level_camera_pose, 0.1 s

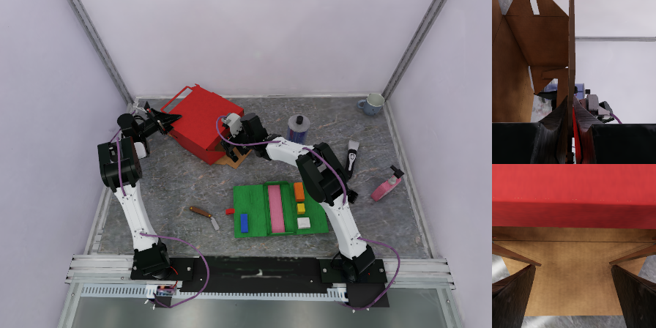R -81 935 617, -65 59 48, 60 0 80, 86. L -294 846 701, 74 0 67, 0 -100 0, 2. Camera 970, -3 87 50, 100 4 0
R480734404435559548560500580086 L426712425574500567500400500002

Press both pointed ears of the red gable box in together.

R484729402434559548560501580086 L426712425574500567500400500000
